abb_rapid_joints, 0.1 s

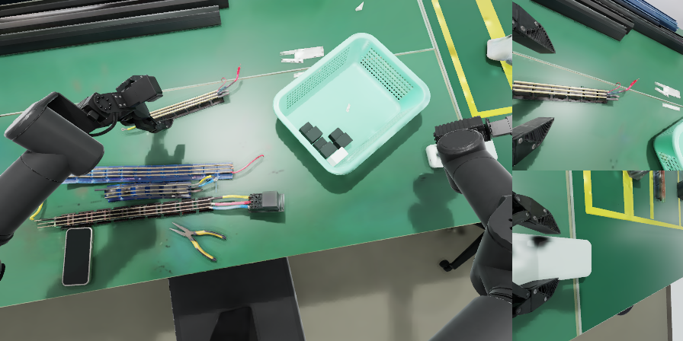R joints -63 -69 104 -51 -159 -14 -47, 336 -816 69, -5 -67 -74, -100 7 0, 72. L joints -59 26 -67 -85 8 50 -35, 612 35 124, 44 -39 -81, -90 -27 -36, 100. Camera 234 -161 808, 20 -4 -98, -17 -99 0
T_ROB_R: MoveAbsJ [-62.6,-68.5,104.1,-51.3,-158.5,-14.5,-47.4], vmax, fine, tool0;
T_ROB_R: g_MoveTo 72.1;
T_ROB_L: MoveAbsJ [-59.1,25.7,-67.0,-85.4,8.2,50.0,-34.7], vmax, fine, tool0;
T_ROB_L: g_MoveTo 100.4;

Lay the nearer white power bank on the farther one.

T_ROB_R: MoveAbsJ [-62.2,-66.6,104.1,-48.5,-159.2,-13.5,-46.9], vmax, fine, tool0;
T_ROB_R: g_MoveTo 30.6;
T_ROB_L: g_MoveTo 99.7;
